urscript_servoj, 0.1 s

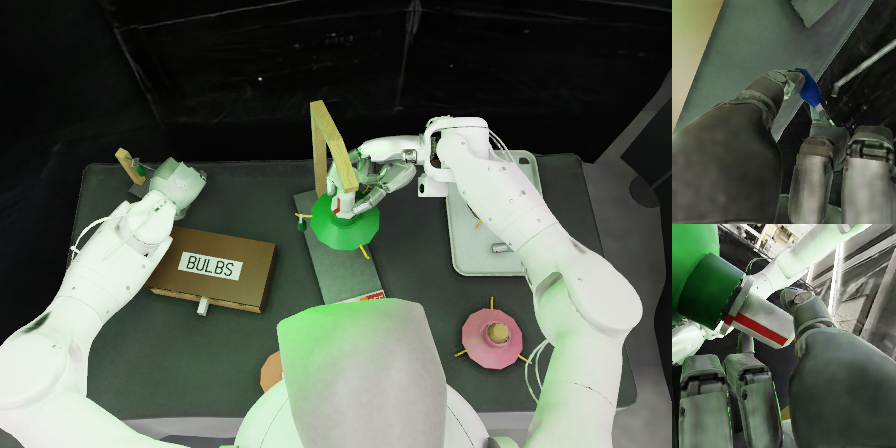R joints 80 -29 16 61 -64 49 30, 459 5 326, -71 63 -31, -70 -69 20, 46, tips -52 -67 200, -49 -123 200, -26 -78 97, -6 -80 91, 13 -86 81. L joints 71 -55 3 72 -136 -6 1, 594 328 116, 43 19 -88, 87 -36 34, 15, tips -42 85 192, -43 108 193, -25 79 97, -4 81 92, 15 86 82. Camera 48 38 1169, 40 -2 -92, -3 -100 0
servoj([1.3939, -0.5061, 0.2755, 1.0642, -1.1218, 0.8495, 0.5264]) # right
rq_move(132) # right
set_thumb([-0.052, -0.067, 0.200]) # right
set_index([-0.049, -0.123, 0.200]) # right
set_middle([-0.026, -0.078, 0.097]) # right
set_ring([-0.006, -0.080, 0.091]) # right
set_little([0.013, -0.086, 0.081]) # right
servoj([1.2329, -0.9627, 0.0596, 1.2591, -2.3687, -0.0995, 0.0134]) # left
rq_move(216) # left
set_thumb([-0.042, 0.085, 0.192]) # left
set_index([-0.043, 0.108, 0.193]) # left
set_middle([-0.025, 0.079, 0.097]) # left
set_ring([-0.004, 0.081, 0.092]) # left
set_little([0.015, 0.086, 0.082]) # left

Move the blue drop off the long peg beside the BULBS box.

rq_move(126) # right
set_thumb([-0.052, -0.068, 0.200]) # right
set_index([-0.049, -0.122, 0.200]) # right
set_middle([-0.026, -0.077, 0.097]) # right
set_little([0.013, -0.087, 0.081]) # right
servoj([1.2134, -0.9635, 0.0814, 1.2503, -2.3425, -0.1009, 0.0314]) # left
rq_move(255) # left
set_thumb([-0.042, 0.084, 0.192]) # left
